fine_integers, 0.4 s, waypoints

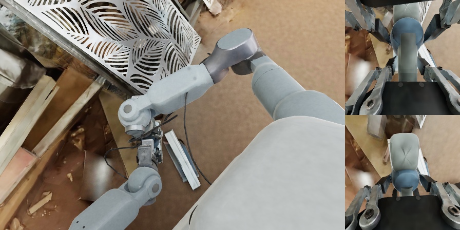R 358 -58 163, -8 -3 -100, -68 -73 7, 73. L 331 -33 147, 38 -36 -86, -68 -73 1, 49. Camera 127 53 1186, 22 -23 -95, -73 -69 0
35767,-5770,16340,28716,-11245,-927,7345,33058,-3272,14672,26502,-10371,7352,4861

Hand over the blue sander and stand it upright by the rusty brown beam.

35776,-5742,16408,28804,-11247,-917,3218,33551,-3661,14681,26534,-10508,7210,4738
